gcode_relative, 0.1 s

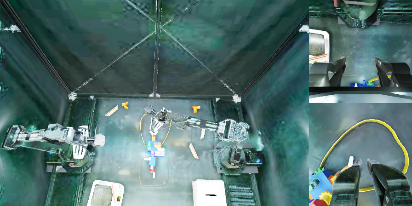R 191 5 131, 24 37 -90, 83 -55 0, 5. L 2 336 276, 1 -9 -100, 100 2 1, 51. Camera -226 20 1231, 44 -2 -90, 1 -100 2

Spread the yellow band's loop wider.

T1 G91 G1 X11.7 Y0.8 Z-8.9 A-0.1 B0.0 C-2.0 S4.4
T2 G91 G1 X0.0 Y0.0 Z0.0 A0.0 B0.0 C0.0 S52.2
